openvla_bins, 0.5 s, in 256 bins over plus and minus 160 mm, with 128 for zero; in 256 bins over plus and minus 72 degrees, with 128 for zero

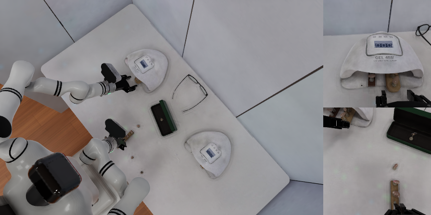R -185 153 1279, 19 -2 98, 74 65 -13, 6. L -149 -124 1343, 54 -21 81, 56 81 -17, 48. Camera 1335, 0 -19 -98

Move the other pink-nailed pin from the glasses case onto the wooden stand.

133 125 136 128 128 128 0 128 128 128 128 128 128 189
